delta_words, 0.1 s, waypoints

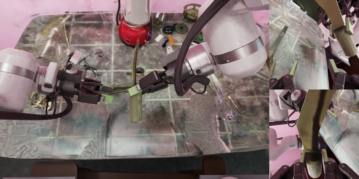R 11 513 230, -87 42 -27, 36 89 27, 39. L -71 585 253, 96 26 -10, 10 -65 -75, 68. Camera 715, 1 91 42, 100 -1 0

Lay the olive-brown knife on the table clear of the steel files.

R left 1 down 9 away 18 tipaway 6 ccw 3 tipleft 13 close 38 L right 2 up 11 near 8 tipnear 10 ccw 4 tipright 9 open 1
